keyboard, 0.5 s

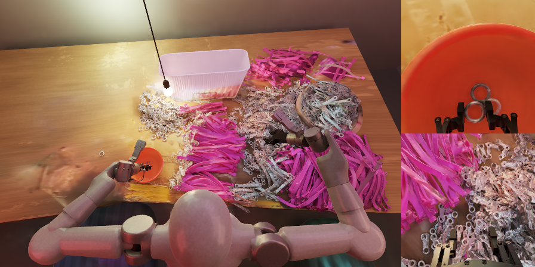R 328 965 394, -40 82 40, 71 0 71, 42. L -321 1166 300, 8 93 35, 97 0 -23, 28. Camera 1198, -1 92 39, 100 1 0

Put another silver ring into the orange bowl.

L> a23 r52 w5 q2 z14
